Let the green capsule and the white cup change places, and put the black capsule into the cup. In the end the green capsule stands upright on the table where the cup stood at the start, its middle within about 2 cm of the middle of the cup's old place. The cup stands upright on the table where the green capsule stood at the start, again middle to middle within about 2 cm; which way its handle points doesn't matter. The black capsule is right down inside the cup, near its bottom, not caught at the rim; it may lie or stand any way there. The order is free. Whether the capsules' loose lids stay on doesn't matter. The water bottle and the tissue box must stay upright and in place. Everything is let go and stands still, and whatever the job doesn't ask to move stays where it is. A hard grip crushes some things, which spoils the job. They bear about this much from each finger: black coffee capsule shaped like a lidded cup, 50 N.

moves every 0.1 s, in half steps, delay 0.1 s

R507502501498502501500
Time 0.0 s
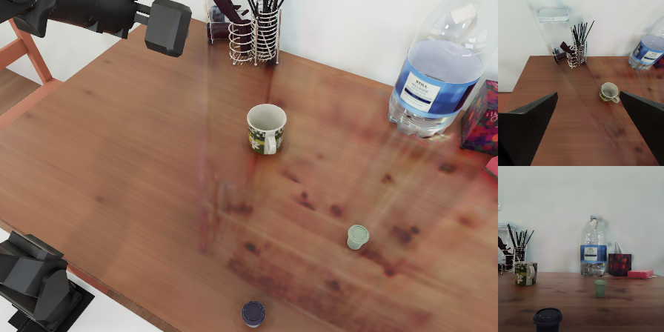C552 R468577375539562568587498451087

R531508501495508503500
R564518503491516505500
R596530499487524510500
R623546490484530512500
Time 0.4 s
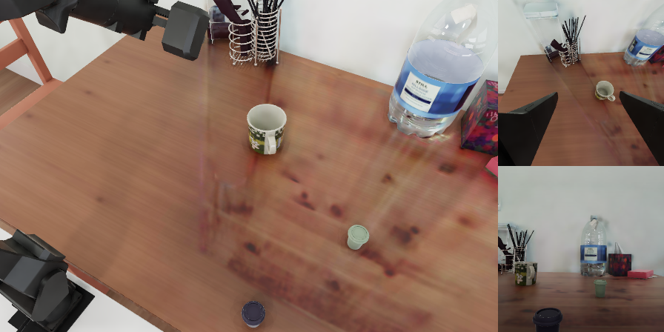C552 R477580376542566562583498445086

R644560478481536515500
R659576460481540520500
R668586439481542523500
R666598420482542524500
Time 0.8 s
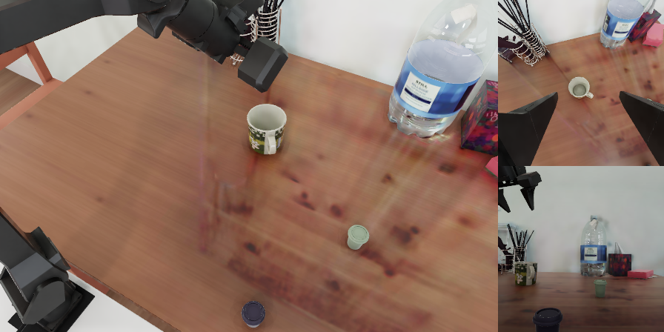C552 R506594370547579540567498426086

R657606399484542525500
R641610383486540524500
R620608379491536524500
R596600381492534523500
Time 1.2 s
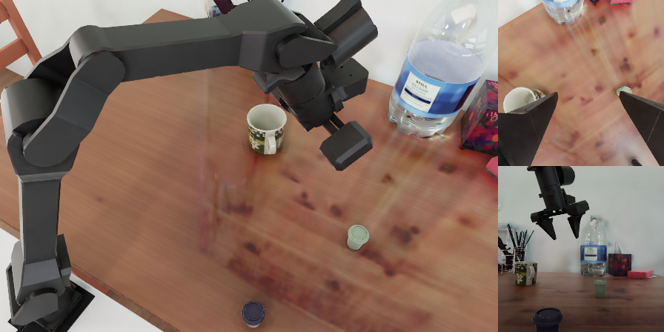C552 R536616348540590518544499410086

R571586395495528519500
R547566416496520514500
R525540451497512506500
R511514482
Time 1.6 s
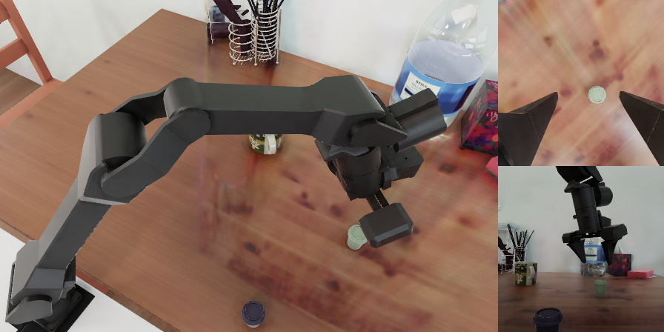C552 R549633329531595508527499404086

hold
R502496499
hold
hold
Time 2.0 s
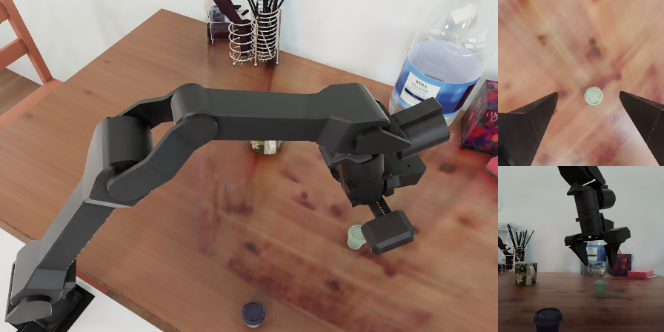C552 R549634328531595507527499404086

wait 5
R500508496500500500495
R499516489500500500495
R498524488501500502490
R498526488501500502490
R498524492500500500490
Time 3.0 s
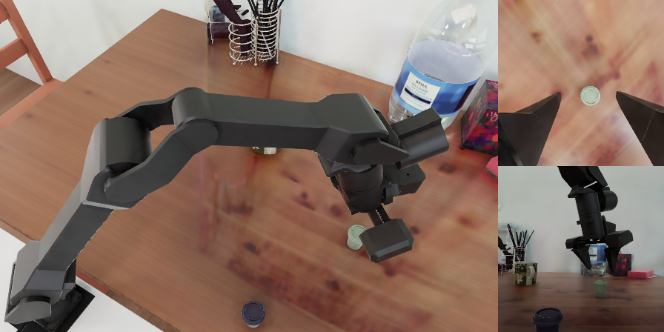C552 R549637326530595507526499403071

R498526492500500500493
R500524496500500500490
R498526497500500500496
R499518498500500500494
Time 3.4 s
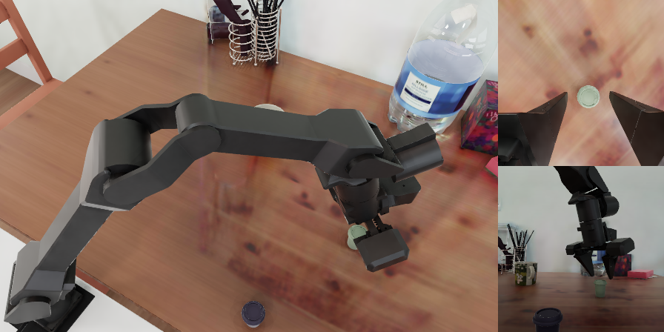C552 R549642325531595507526499403056

R499516498
R500516500
R499520498500498500495
R499516498
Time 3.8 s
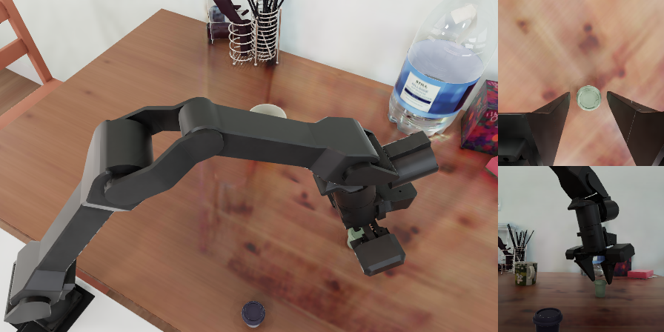C552 R549645325531595507526499403051

R500514500
R500508500500502500490
R498508501501500502490
R499504498501500502490
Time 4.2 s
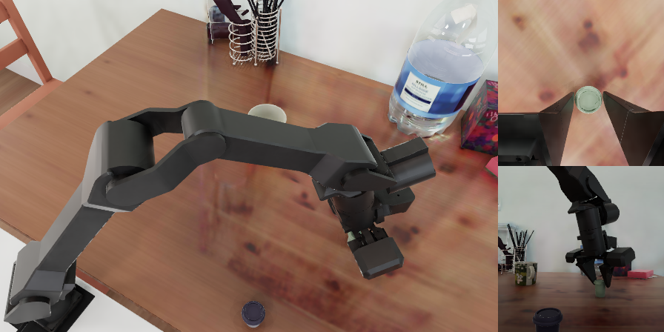C552 R549647325531595508526499404038

R499504498500500500490
R499502498500500500495
R500502500500500500490
R500490500500500500495
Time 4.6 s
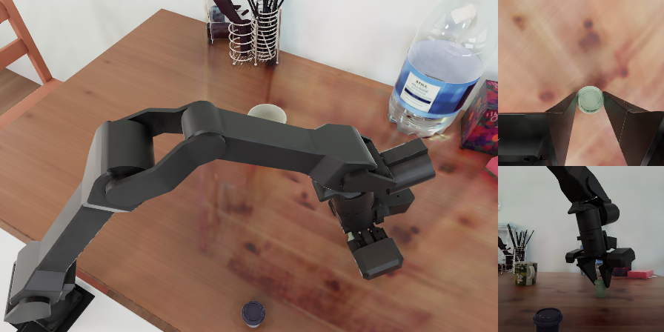C552 R549647325531595508526500404033

R500478500498500501495
R501470502500500500495
R500468500500500500505
R500482500
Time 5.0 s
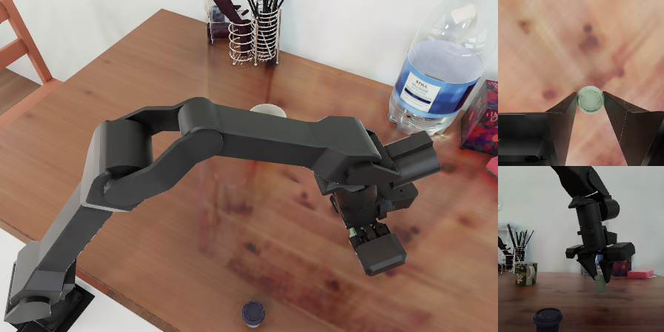C552 R549643325530595508526500404032

R502492499
hold
hold
R498504501
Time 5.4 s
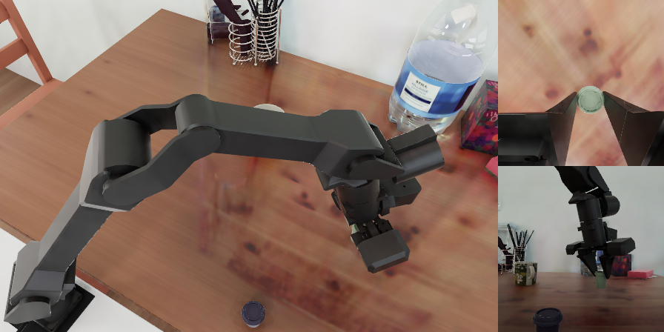C552 R549641325530595508526500404032

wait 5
R493500504
R475500512500496500500
R450500526500494500500
R427502534500490500500
R414506535500488500500
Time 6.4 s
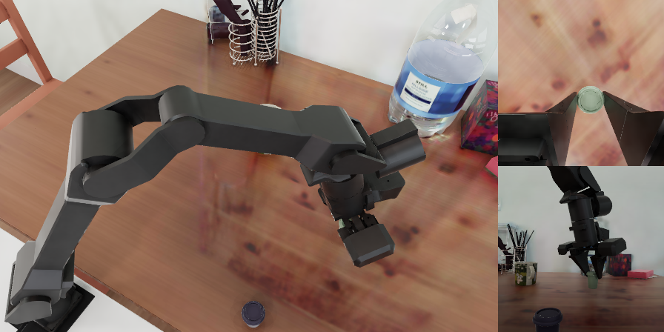C552 R542641328530595509530500405032

R408510532500488500500
R412510523500490500500
R427510514500492500500
R454508508
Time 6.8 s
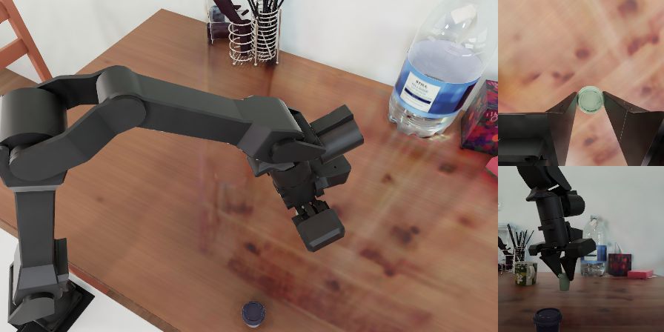C552 R524642334529595511537500407032

R481502504
hold
hold
hold
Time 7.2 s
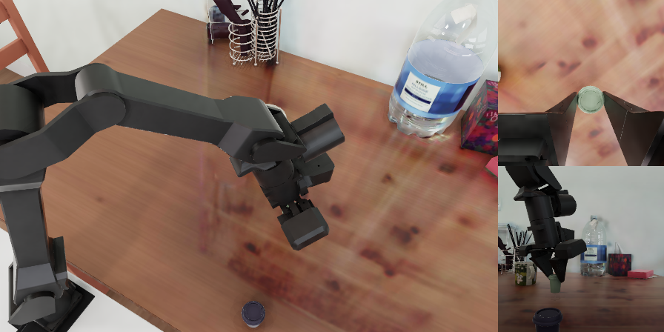C552 R520643335529595512538499408032

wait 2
R502510499
R500520500
R500518500
R500514500
R500510500
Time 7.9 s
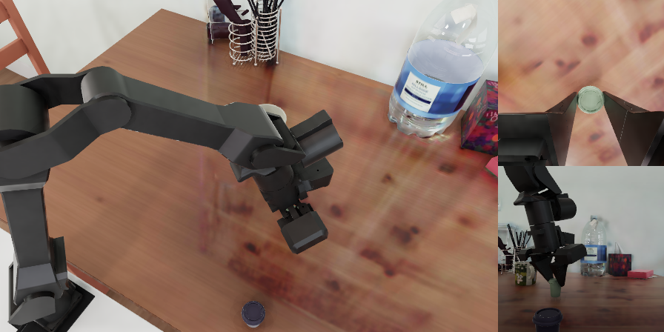C552 R520646334530595512538499408032

R500508500500498500514
R500506500500498500514
R500502500500500500509
hold
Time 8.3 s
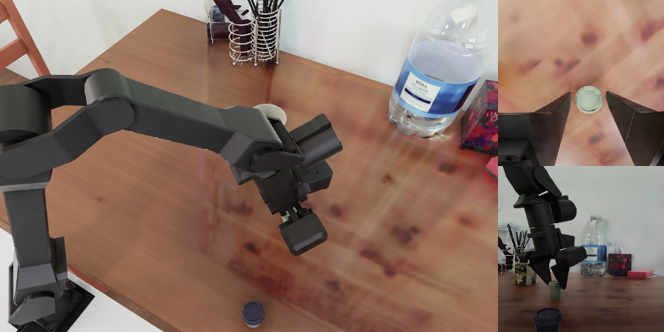C552 R520647334530595512538499408046

R498490501
R500478500
R500472500500500500506
R500472500500500500506
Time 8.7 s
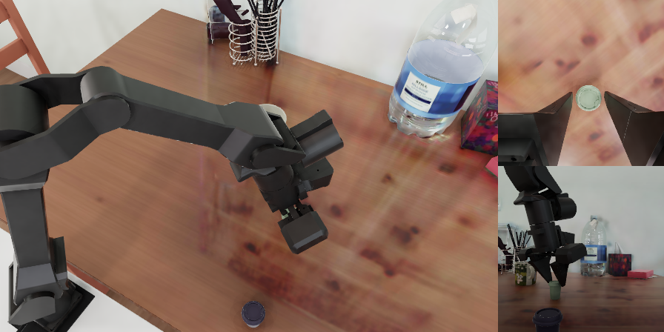C552 R520644334529595512538499408046

R501472502500500500505
R500472500
R500482500
R500494500
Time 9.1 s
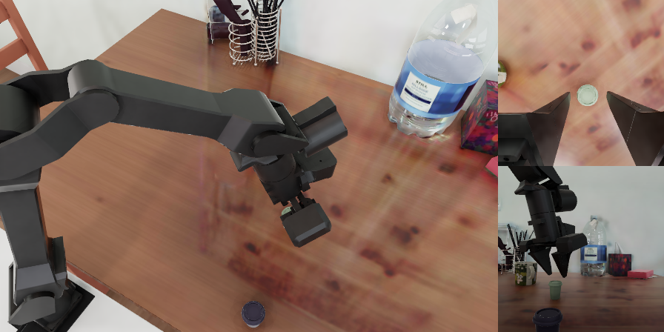C552 R520639334529595512538499408051

hold
hold
R499496478501506497500
R487492420501520497500
R467488353502538495500
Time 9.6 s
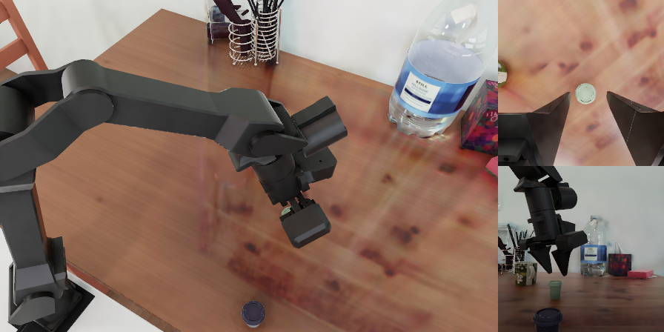C552 R520638331530595511536499407051

R442492317502550495500
R422500321502552495500
R418504356500546496500
R442506414500530496500
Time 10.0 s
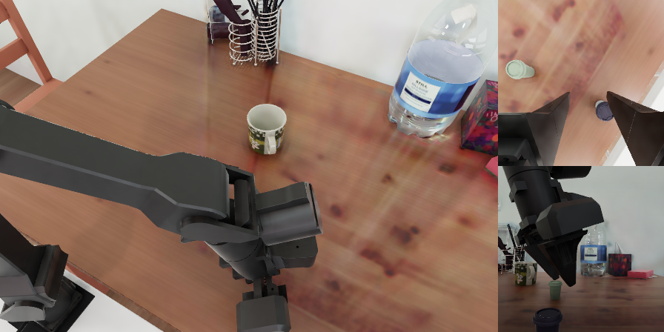C552 R508636297536593500503499400051

R474502466499512498500
R494502494
hold
hold
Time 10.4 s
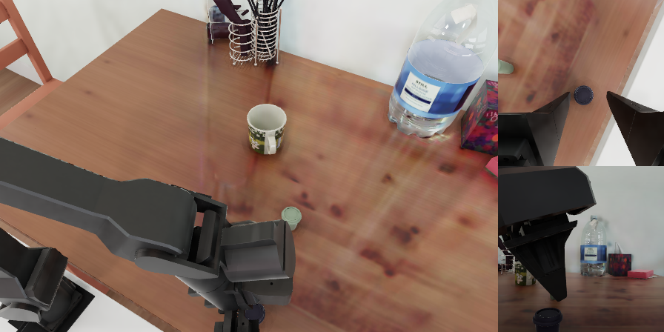C552 R503637290537593497494499400051

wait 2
R500508504
R499518507
R499522507
R500522504
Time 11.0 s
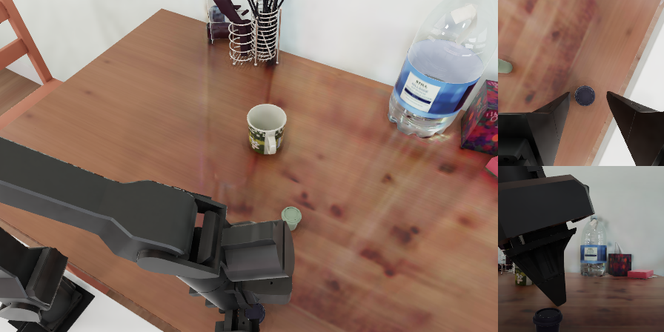C552 R503639291537593497495499400051

R500522504
R498524505
R498526504
R498524501
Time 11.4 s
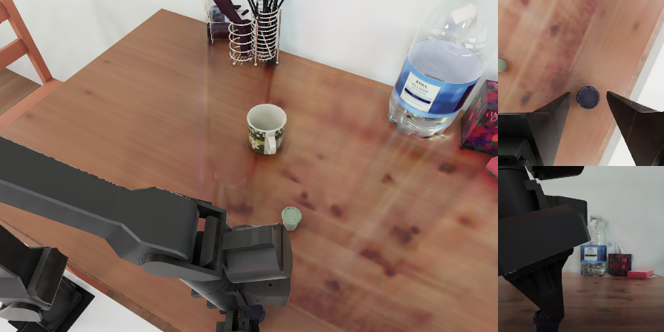C552 R503643292537593497495499400051

R499516498
R499510498500500500496
R499508503
R498508501500500500490
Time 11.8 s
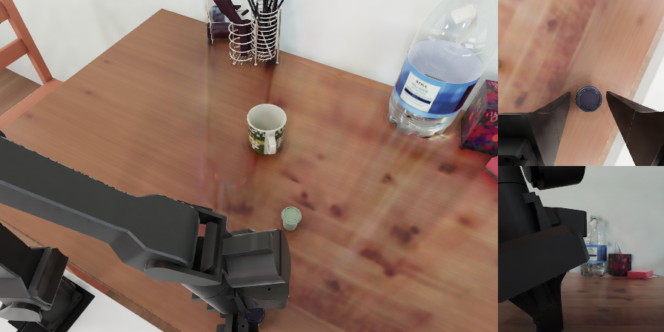C552 R503646291537593497495499400046

R498504501500500500490
R498504501501500502495
R500502500501500502490
R500502500500500500490
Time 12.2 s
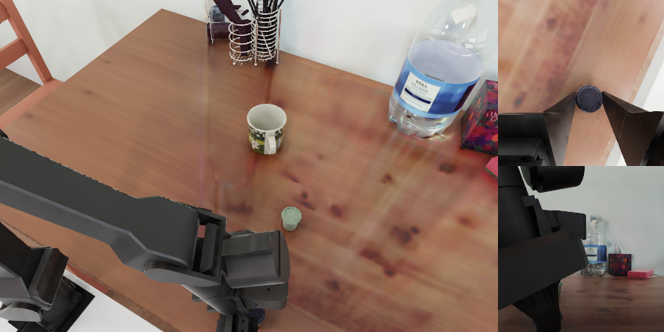C552 R503647292537593497495499400035

R498500501500500500490
R498490501500500500490
R500478500500500500495
R502468499500500500495
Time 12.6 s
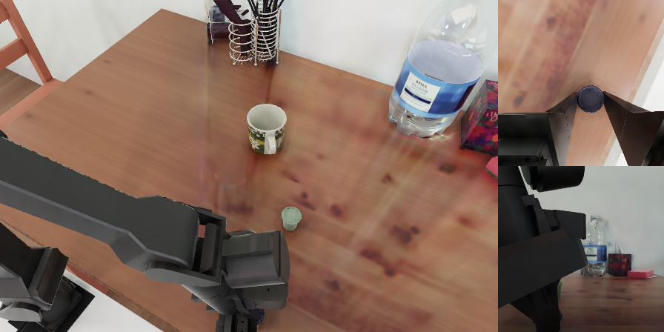C552 R502646292537593497495499400032

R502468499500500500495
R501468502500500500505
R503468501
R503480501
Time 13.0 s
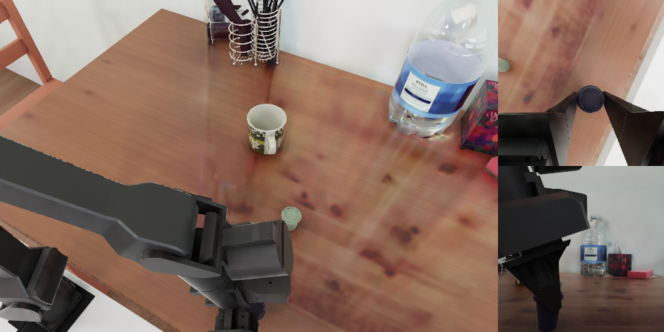C552 R503640292537593497495499400032

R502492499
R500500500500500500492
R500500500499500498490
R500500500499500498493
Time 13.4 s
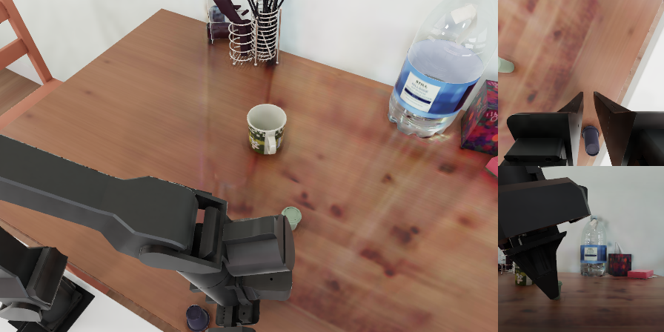C552 R503638292537593497495499400011

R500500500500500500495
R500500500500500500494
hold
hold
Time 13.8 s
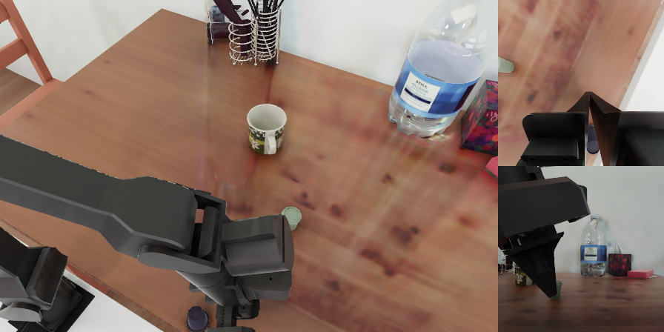C552 R503638292537593497495499400001

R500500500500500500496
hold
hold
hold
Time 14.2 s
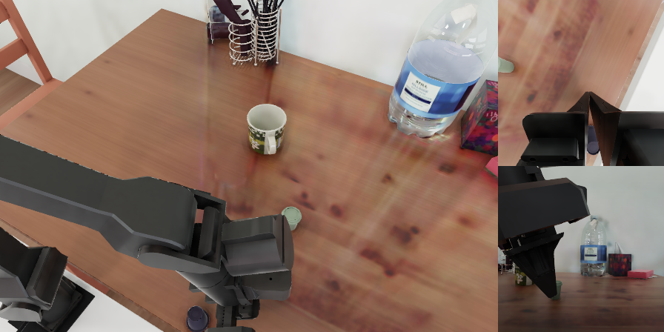C552 R503638292537593497495499400000

R489500501500500500513
R479500500502500499513
R472502500500500500525
R471502498500500500510
R471502498500500500520
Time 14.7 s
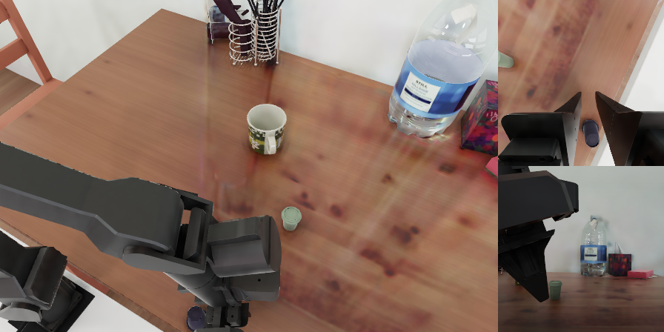C552 R499638292537593497494499400024

R472502500500500500511
R472502500500500500519
R475500500500500500511
R483500498500500500507
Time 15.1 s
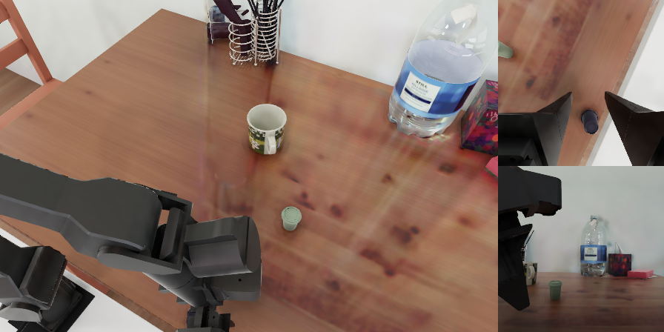C552 R493638291538593497494499400050

R486502499
R483502498
R481502499
R482502501
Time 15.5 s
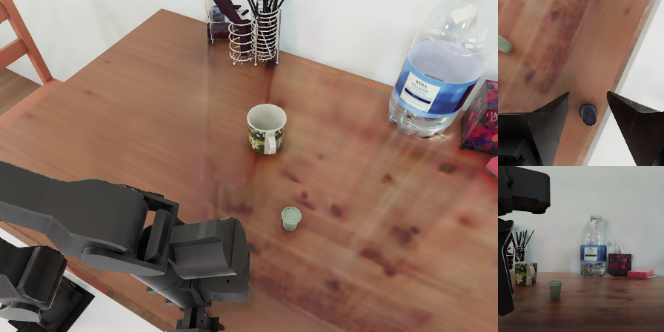C552 R490638291538593497494499400051

R484502500
R486502499
R487502501
R487502501
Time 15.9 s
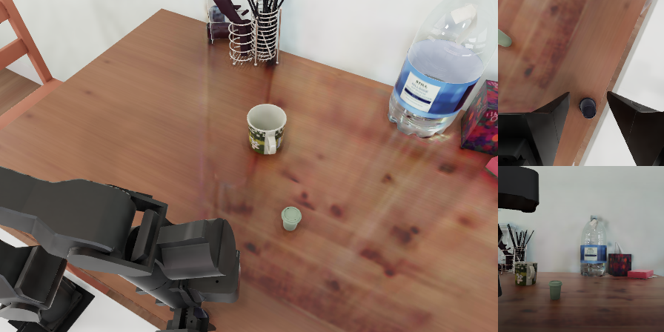C552 R487638291538593497494499400051

R488500500
R490500499
R490502499
R490502499
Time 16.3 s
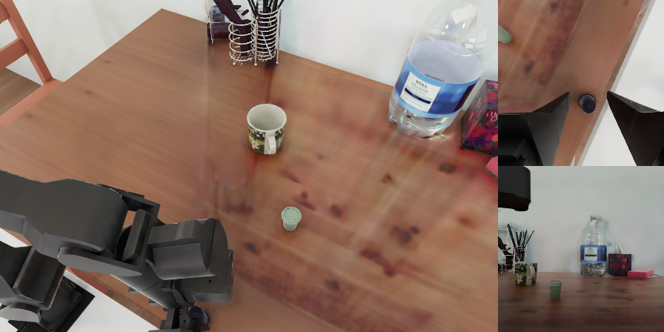C552 R485638291538593497494499400051

R491500500
R491500500
R491502500
R488502500
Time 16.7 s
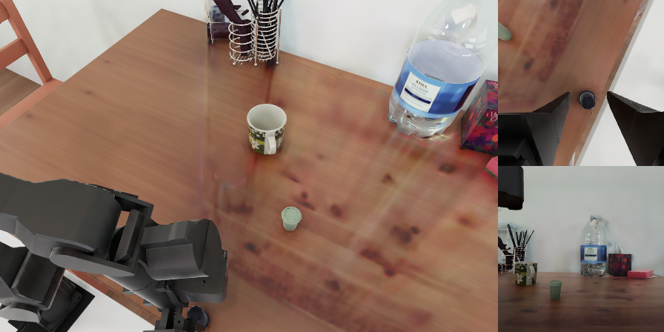C552 R484638291538593497494499400051

R490502499
R490502499
R491502500
R494500501
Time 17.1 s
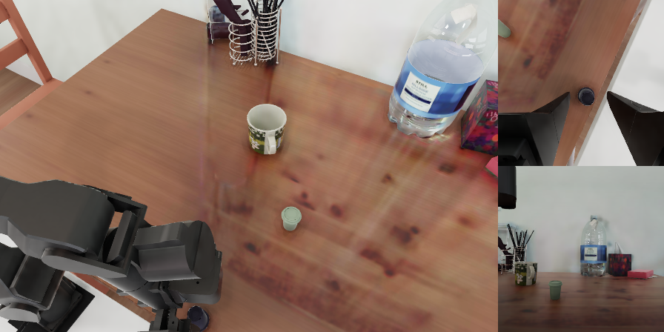C552 R482638291538592497494499400051

hold
hold
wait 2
R498512501
R498524501
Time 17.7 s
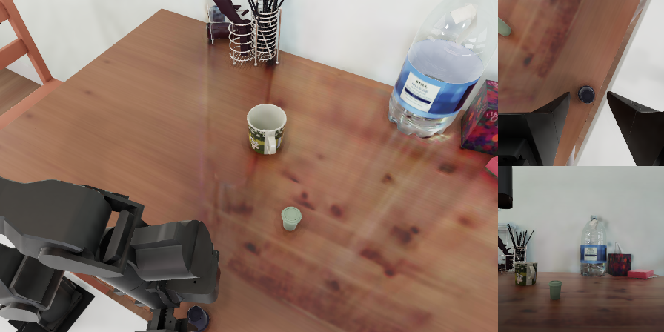C552 R481639291538593497494499400051

R498528501501502502495
R498526501501502502495
R498516501
R500514500500500500496
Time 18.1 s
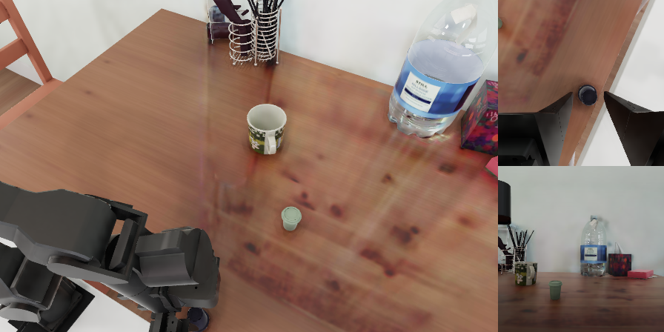C552 R481643291537593497494499400045

R500516500500500500495
R497518499
R497510499
R498508501500500500495
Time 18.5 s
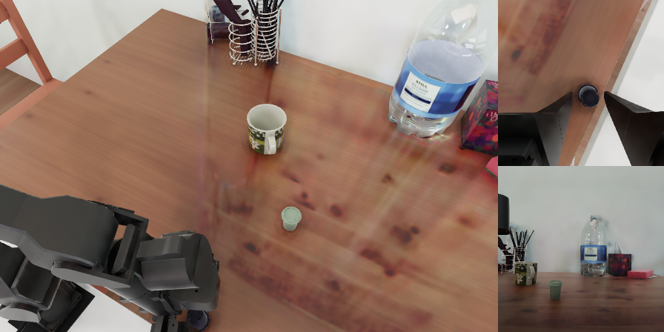C552 R480646291537593497494499400042

R500508500
R500510500500500500495
R500504500500500500490
R500502500498500501490
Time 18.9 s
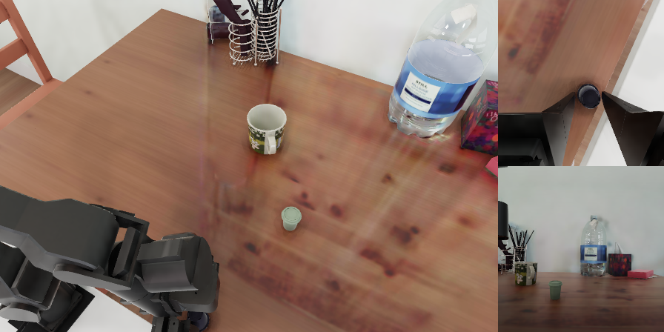C552 R480648291538593497494499400032

R500502500498500501490
R500500500500500500495
R499500498500500500490
R499488498500500500490
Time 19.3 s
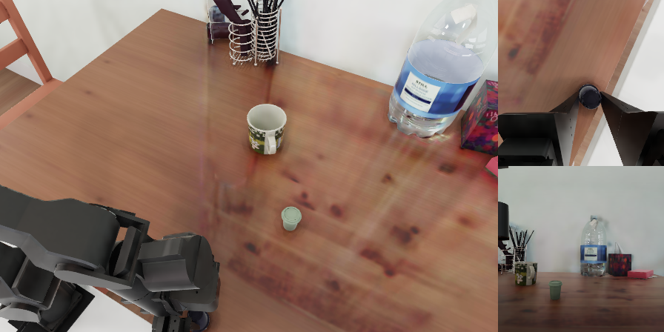C552 R481648291538593497494499400026

R498478501500500500495
R502470499500500500490
R502470499500500500495
R503480501500500500495
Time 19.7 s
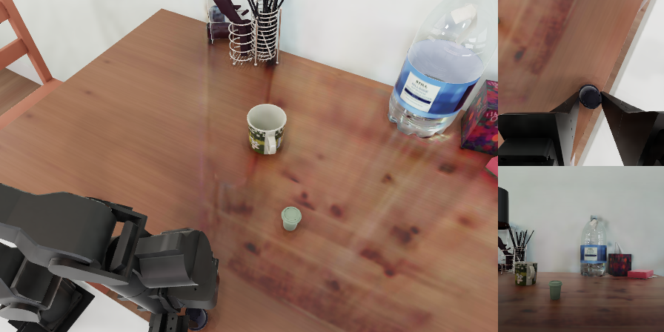C552 R480644291537593497493499400025

R501492502499500498495
R501498502499500498505
hold
hold
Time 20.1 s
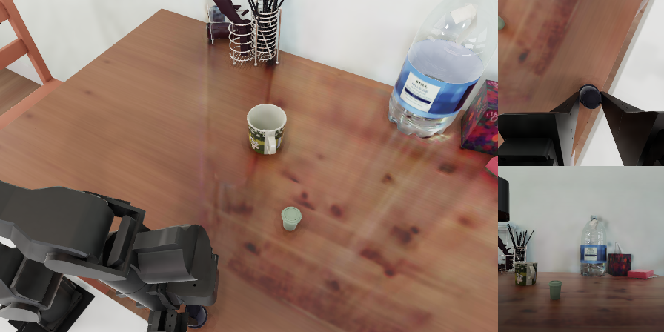C552 R480642291537593497494499400025

hold
R504496500
R514488508500496500500
R527480519500490500500
R541470532500484500500
R553462541500480500500
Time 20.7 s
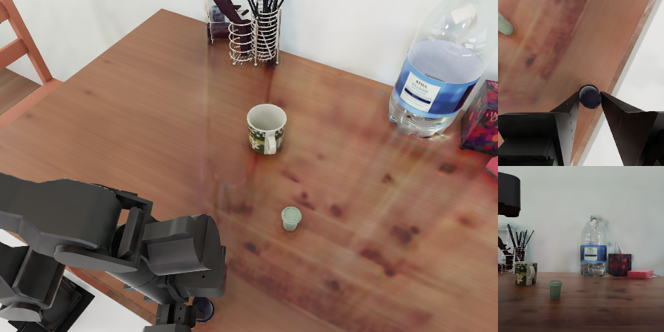C552 R484639294538593498498499400025

R563456554500476500500
R569456569500474500500
R573456585500470500500
R574456598500468500500
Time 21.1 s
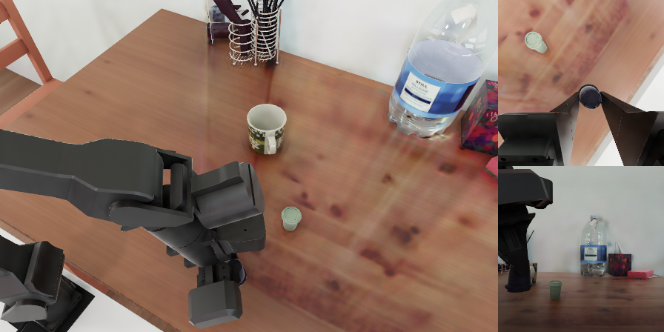C552 R497631306537593505515499401025

R571458614500466500500
R565464626500466500500
R555472637500466500500
R544478645500466500500
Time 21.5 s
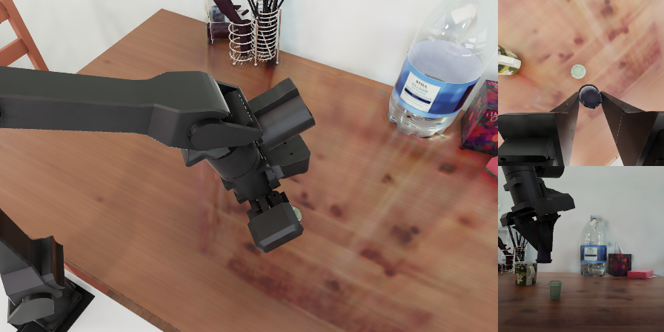C552 R511624329535593513537499407025

R530486651500466500500
R518492649500468500500
R505498642500470500500
R494502635500472500500
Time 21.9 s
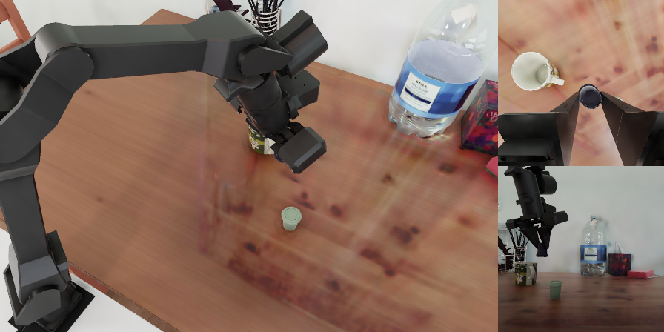C552 R516622359531593521558499418025

R484504622500474500500
R480506603501478502500
R481508584500482500500
R486506561500488500500
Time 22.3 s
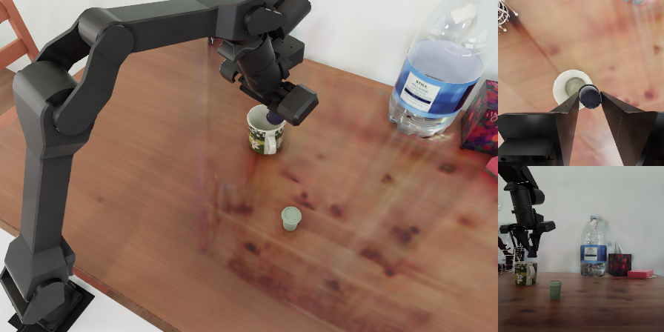C552 R513624382527593525570499429025

R488504536500492500500
R495500515
hold
hold
